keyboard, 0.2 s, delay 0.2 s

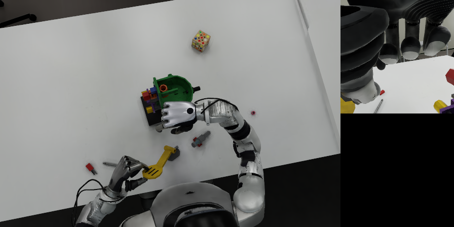R -9 634 105, -36 89 -28, 93 35 -7, 27, tips -8 -79 132, -10 -119 133, 2 -77 89, 16 -82 84, 33 -86 75. L -60 637 -8, 99 9 12, -5 -57 82, 5, tips -2 86 129, -5 104 128, 3 80 84, 18 83 80, 32 84 73. Camera 864, 0 97 24, 100 0 0

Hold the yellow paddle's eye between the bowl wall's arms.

R> d6 r3 s4 k6 q2 j6 z7 L> d1 r6 s5 k4 e4 l6 x5
